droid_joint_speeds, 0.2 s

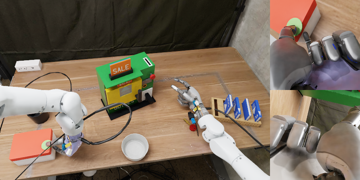R joints -51 -28 -21 -75 36 15 -3, 641 -208 116, 53 85 7, -75 42 52, 95, tips -76 -106 229, -77 -221 229, -30 -142 132, -9 -145 129, 10 -152 121. L joints -54 39 146 -100 60 -50 -22, 449 374 75, 48 80 -36, 0 -41 -91, 21, tips -54 157 214, -52 186 215, -24 157 120, -4 160 116, 15 165 107. Camera 35 94 876, 62 -11 -77, -18 -98 0

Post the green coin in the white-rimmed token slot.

[0.00, 0.00, 0.00, 0.00, 0.00, 0.00, 0.00, 0.00, 0.000, 0.000, 0.000, 0.000, 0.000, 0.000, 0.000, 0.000, 0.000, 0.000, 0.000, 0.000, 0.000, 0.000, 0.000, 0.00, 0.00, 0.00, 0.00, 0.01, -0.01, 0.01, 0.75, 0.000, 0.000, 0.000, 0.000, 0.000, 0.000, 0.000, 0.000, 0.000, 0.000, 0.000, 0.000, 0.000, 0.000, 0.000]
